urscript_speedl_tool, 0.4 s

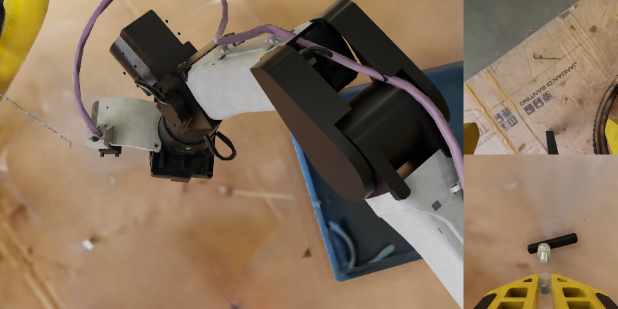R 197 1239 326, 3 100 -2, 7 2 100, 8. L -507 632 274, 0 89 46, 100 -2 3, 94. Camera 1289, 20 95 25, 98 -21 0

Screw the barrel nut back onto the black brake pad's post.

speedl(in_tool([-0.002, -0.004, 0.008, 0.00, 0.00, -0.01]), a=5) # right
rq_move(255) # right
speedl(in_tool([0.000, 0.000, 0.000, 0.00, 0.00, 0.00]), a=5) # left
rq_move(0) # left
